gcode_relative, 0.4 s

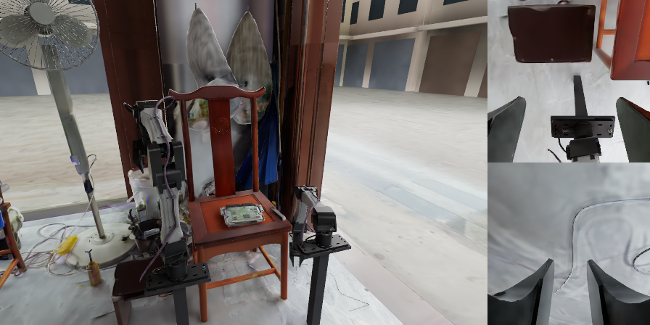R 339 -375 37, 7 -4 -100, -43 -90 1, 31. L 270 323 733, 46 -1 -89, 0 -100 1, 87. Camera -738 280 1094, 90 -28 -34, -30 -95 0

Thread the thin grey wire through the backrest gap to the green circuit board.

T1 G91 G1 X-0.1 Y0.1 Z-9.1 A-0.1 B0.0 C0.1 S31.1
